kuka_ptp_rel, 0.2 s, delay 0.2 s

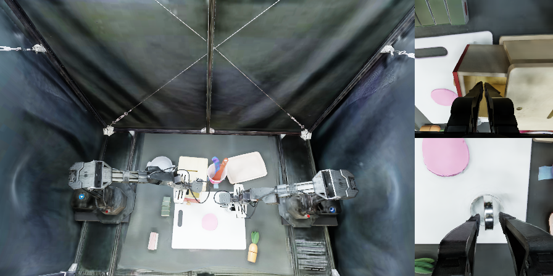R joints 0 -5 43 1 30 -3, -8 -122 76, -1 37 -93, 100 5 0, 25. L joints 11 1 32 -9 38 22, 49 97 82, -4 -30 -95, 100 -10 -2, 0. Camera -213 6 1221, 45 0 -89, 2 -100 1

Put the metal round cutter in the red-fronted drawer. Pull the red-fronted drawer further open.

R: GRIP(4.1)
L: PTP_REL {A1 -2.36, A2 -0.38, A3 0.53, A4 1.47, A5 -0.41, A6 -3.14}
